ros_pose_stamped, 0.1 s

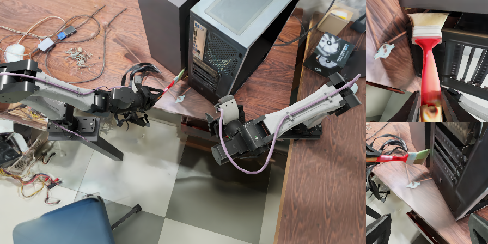R -5 -117 222, 77 39 -51, 45 -89 0, 74. L 98 97 130, 47 -78 -41, 29 -30 91, 19. Camera -287 -6 979, 30 1 -95, 1 -100 -1
right_pose: {position: {x: -0.0054, y: -0.1168, z: 0.2219}, orientation: {x: -0.845, y: -0.204, z: -0.481, w: 0.115}}
right_gripper: {position: 0.0742}
left_pose: {position: {x: 0.0985, y: 0.0965, z: 0.1297}, orientation: {x: 0.798, y: 0.261, z: 0.120, w: 0.529}}
left_gripper: {position: 0.0189}

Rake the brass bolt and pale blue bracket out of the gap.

right_pose: {position: {x: -0.0052, y: -0.1168, z: 0.2220}, orientation: {x: -0.845, y: -0.204, z: -0.481, w: 0.115}}
right_gripper: {position: 0.0752}
left_pose: {position: {x: 0.1183, y: 0.0698, z: 0.1348}, orientation: {x: 0.793, y: 0.276, z: 0.089, w: 0.537}}
left_gripper: {position: 0.0000}
